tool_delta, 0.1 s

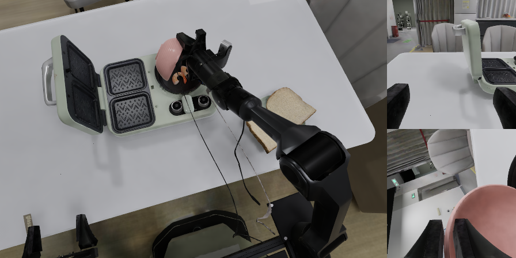R -39 579 445, -55 16 82, -19 93 -31, 8. L -304 581 -39, -23 4 97, 97 4 23, 83. Camera 763, -1 95 31, 100 1 0

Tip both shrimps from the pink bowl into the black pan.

R505504499503500508492
